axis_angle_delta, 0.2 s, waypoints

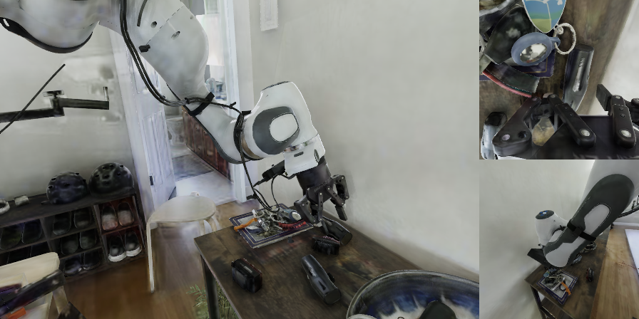R 727 56 33, 26 -26 -93, 97 6 25, 58. Camera 296 -387 404, 39 86 -32, 90 -44 -7

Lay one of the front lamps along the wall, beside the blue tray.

position: 0.2 0.0 0.1; rotation: 0.91 0.41 -0.10 0.4; gripper: 5.8
